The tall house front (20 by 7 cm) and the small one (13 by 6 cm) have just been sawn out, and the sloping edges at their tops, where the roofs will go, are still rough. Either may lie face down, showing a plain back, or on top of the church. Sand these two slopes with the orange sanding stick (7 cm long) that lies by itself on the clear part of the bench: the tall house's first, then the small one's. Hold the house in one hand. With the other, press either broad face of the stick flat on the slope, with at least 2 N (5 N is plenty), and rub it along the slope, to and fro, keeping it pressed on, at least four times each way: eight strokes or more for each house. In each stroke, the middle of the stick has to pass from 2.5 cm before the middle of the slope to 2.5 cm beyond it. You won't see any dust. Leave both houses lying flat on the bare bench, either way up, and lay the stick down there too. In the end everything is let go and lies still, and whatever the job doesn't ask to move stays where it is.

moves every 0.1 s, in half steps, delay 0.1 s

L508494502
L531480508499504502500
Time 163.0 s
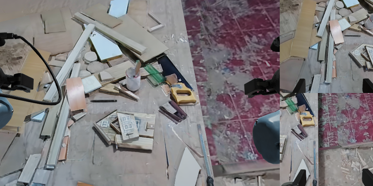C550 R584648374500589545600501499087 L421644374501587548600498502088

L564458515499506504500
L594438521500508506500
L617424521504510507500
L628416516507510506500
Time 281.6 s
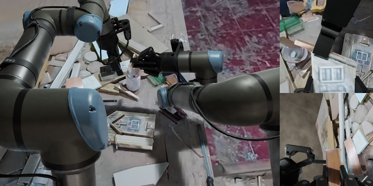C550 R494694452407526526525596493021 L484698445527596492510489401063

R503498511
R503498511
R500498500
R496500493
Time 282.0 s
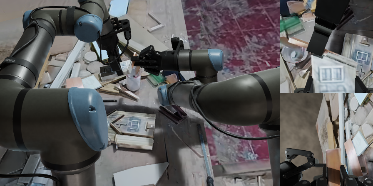C550 R495693454407526526525596493021 L484698445527596492510489401063

R493500486
R494496484
R493496481
R495496482
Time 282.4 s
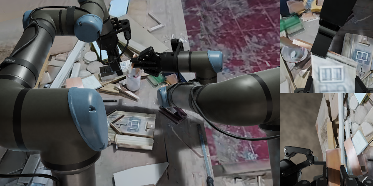C550 R494694452407526526526596493021 L484698445527596491510488401063

R494496484
R495496482
R495496482
R493496481
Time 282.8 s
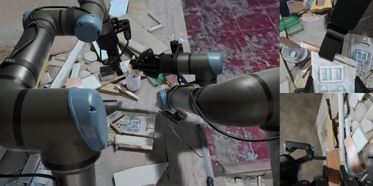C550 R493694449407526526526596493021 L484698445527596491510488401063

R494496484
R494496484
R495496482
R495496482
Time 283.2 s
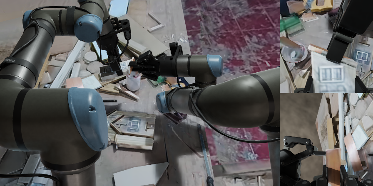C550 R492694446407526526526596493021 L484698445527596491510488401063

R495496488
R495496488
R495496488
R494496484
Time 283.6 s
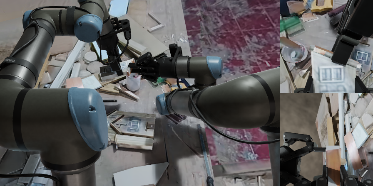C550 R492694444407526526526596493021 L484698445527596491510488401063

R495496488
R495498488
R495498488
R495498488
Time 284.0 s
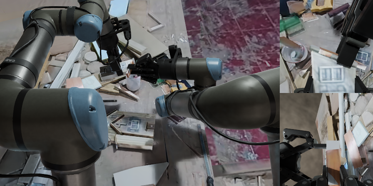C550 R491694443407526526526596493021 L484698445527596491510489401063

R494496490
R496496491
R496496491
R496496491
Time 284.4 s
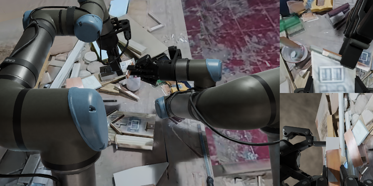C550 R491694442407526526526596493021 L484698445527596491510489401063

R496496491
R494496490
R496496491
R496496493
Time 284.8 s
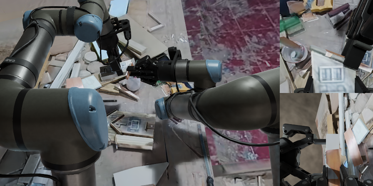C550 R491694441407526526526596493021 L484698445527596492510489401063

R496498491
R496498491
R494498490
R496496493
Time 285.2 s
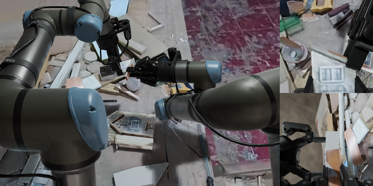C550 R491694440407526526526596493021 L484698445527596492510489401063

R495496495
R497496495
R497496497
R497496497
R497496497
R497496497
R497496497
R497496497
R497496497
R497496497
R497496497
R497496497
R497496497
R500496500
R501496504498502499490
R502496507
R504498509
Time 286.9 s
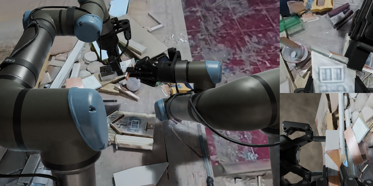C550 R491694440407527527526596492021 L484698445527596492510489401063

R503498511
R503498511
R503500511
R502500509
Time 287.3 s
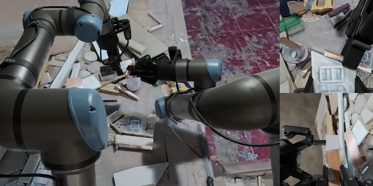C550 R491694442408527527526596492021 L484698445527596492510489401063

R501500511
R503500511
R503500511
R503500511
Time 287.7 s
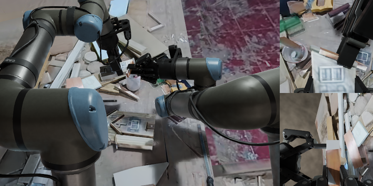C550 R492694444408527527526596492021 L484698445527596492510489401063

R501498511
R503500511
R504500509
R503500511
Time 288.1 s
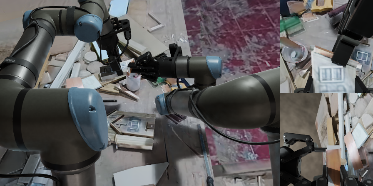C550 R492694446408527527526596492021 L484698445527596492510489401063

R501500511
R503500511
R504500509
R503500511
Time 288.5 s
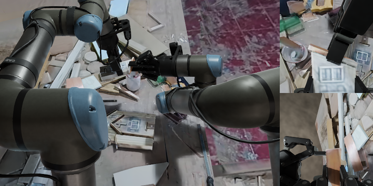C550 R493694448408527527526596492021 L484698445527596492510489401063

R501500511
R503500511
R504500509
R503500511
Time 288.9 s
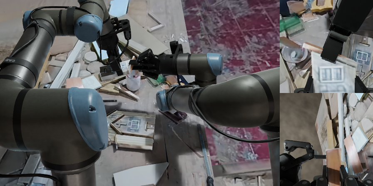C550 R493694449408527527526596492021 L484698445527596492510489401063

R501500511
R503500511
R504500509
R503500511
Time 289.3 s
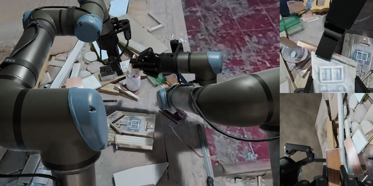C550 R494694451408527527526596492021 L484698445527596492510489401063

R501498511
R501498511
R504500509
R503500511
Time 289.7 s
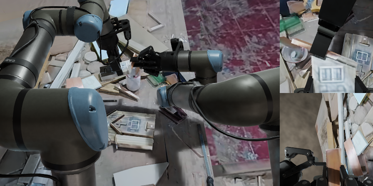C550 R494694453408527527526596492021 L484698445527596492510489401063

R499500502
R496498493
R493498486
R492496483
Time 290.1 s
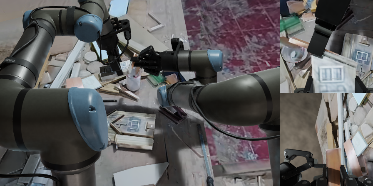C550 R494694453408527527526596492021 L484698445527596491510488401063

R492496483
R493496481
R493496481
R493496481
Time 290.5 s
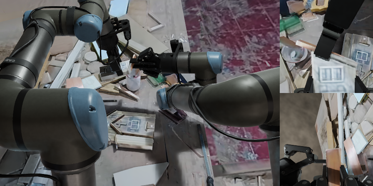C550 R493694450408527527526596492021 L484698445527596491510488401063

R492496483
R492496483
R493496481
R493496481
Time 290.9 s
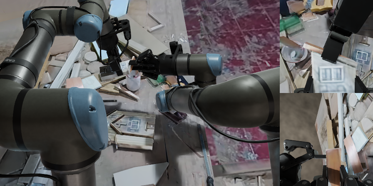C550 R492694448408527527526596492021 L484698445527596491510488401063

R493496481
R494498484
R495498486
R495498488
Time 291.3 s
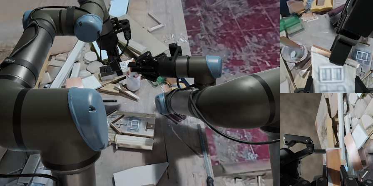C550 R492694445408527527526596492021 L484698445527596491510488401063

R495496488
R493496486
R493496486
R493496486
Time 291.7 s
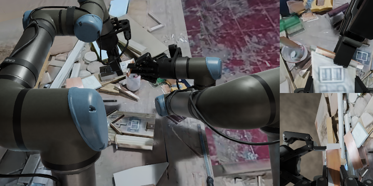C550 R491694444408527527526596492021 L484698445527596491510488401063

R495496488
R495496488
R494496490
R494498490
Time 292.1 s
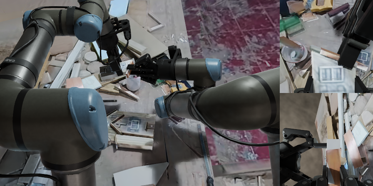C550 R491694442408527527526596492021 L484698445527596491510488401063

R496498491
R494498490
R496496491
R494496490
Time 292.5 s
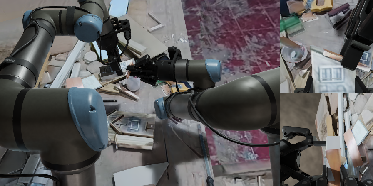C550 R491694442408527527526596492021 L484698445527596491510488401063

R494496490
R494496490
R496496491
R494496490
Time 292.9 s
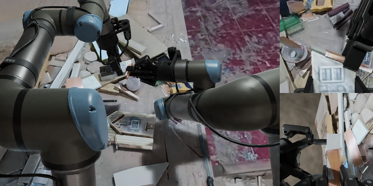C550 R490694440408527527526596492021 L484698445527596491510488401063

R494498490
R496498493
R496498493
R497496495
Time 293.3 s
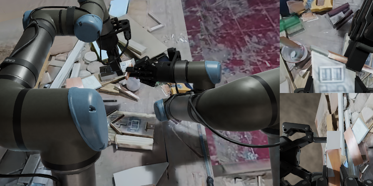C550 R490694440408527527526596492021 L484698445527596491510488401063

R497496495
R497496497
R497496497
R497496497
R497496497
R497496497
R497496497
R497496497
R497496497
R497496497
R497496497
R500498500
R501498504
R502498507
R502500509
R502502509
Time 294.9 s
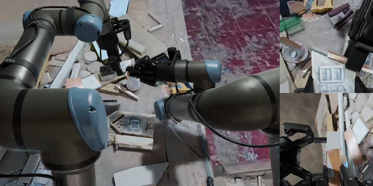C550 R490694440407527527526596492021 L484698445527596492510489401063

R503502511
R503500511
R503500511
R501500511
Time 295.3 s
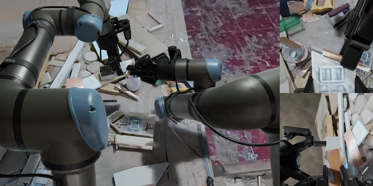C550 R491694442408527527526596492021 L484698445527596492510489401063

R503500511
R503500511
R504500509
R502500509
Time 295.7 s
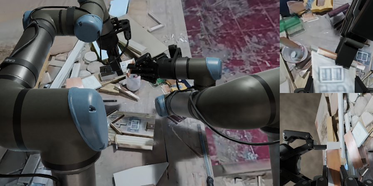C550 R492694444408527527526596492021 L484698445527596492510489401063

R502500509
R501500511
R503500511
R503500511
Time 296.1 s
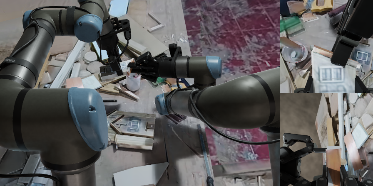C550 R492694446407527527526596492021 L484698445527596492510489401063

R503500511
R502500509
R502500509
R504500509
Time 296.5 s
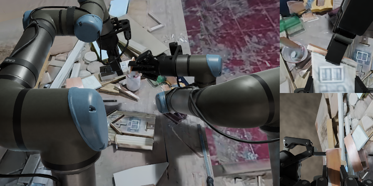C550 R492694448407527527526596492021 L484698445527596492510489401063

R503500511
R503500511
R501500511
R502500509
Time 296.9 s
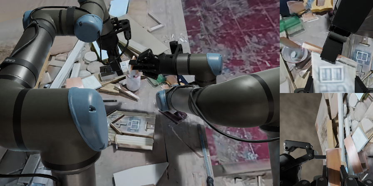C550 R493694450407527527526596492021 L484698445527596492510489401063

R502500507
R502500507
R502500507
R500500506
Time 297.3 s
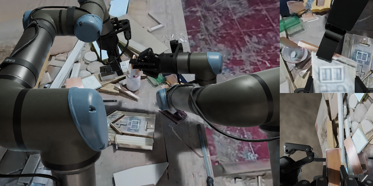C550 R493694451408527527526596492021 L484698445527596492510489401063

R500500506
R500500506
R502500507
R503500505
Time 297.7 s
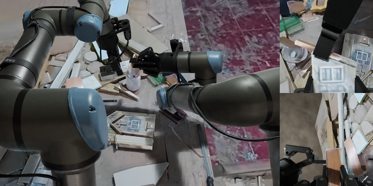C550 R494694452407527527526596492021 L484698445527596492510489401063

R501500504
R501500504
R500500506
R502500507
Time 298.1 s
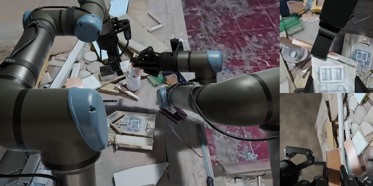C550 R494694453407527527526596492021 L484698445527596492510489401063

R501500504
hold
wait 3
R517494498498498499490
R553480489497496495490
